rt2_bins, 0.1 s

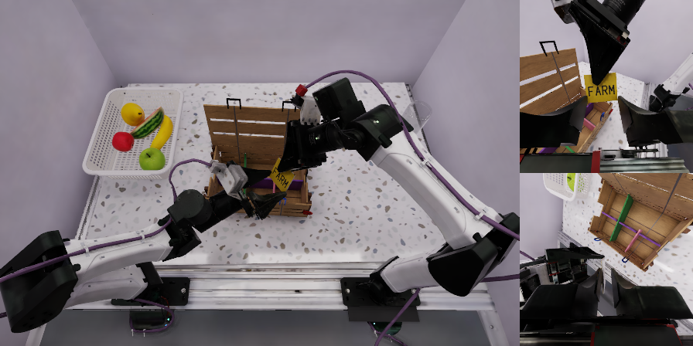R 238 -46 262, 26 62 -74, 36 -77 -53, 20. L 205 -16 237, 51 -85 16, -86 -50 10, 63. Camera -118 14 850, 50 0 -87, 0 -100 0

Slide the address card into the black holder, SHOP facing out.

0 128 128 129 126 128 128 198 128 128 128 128 128 128 106
